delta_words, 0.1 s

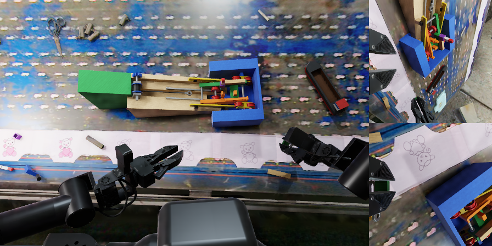R 294 995 168, -28 90 33, 52 -15 84, 17. L -85 896 125, 74 45 50, 67 -42 -62, 24. Camera 1102, -7 97 24, 100 7 0

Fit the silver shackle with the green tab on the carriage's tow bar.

R left 62 up 27 away 2 tipaway 2 cw 7 tipleft 9 close 15 L right 35 down 1 near 5 tipnear 2 tipright 4 open 1
